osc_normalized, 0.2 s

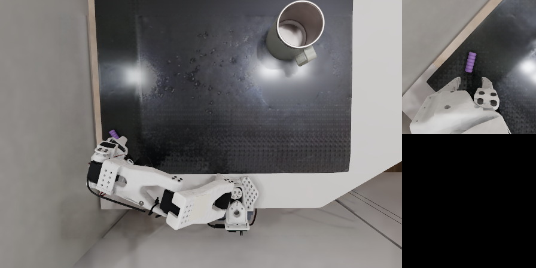R 98 271 48, 10 26 -96, 70 -70 -12, 32. Camera 163 30 553, -8 9 -99, -3 -100 -8

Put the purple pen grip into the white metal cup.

[-0.014, 0.006, -0.009, -0.021, 0.040, -0.100, 0.44]
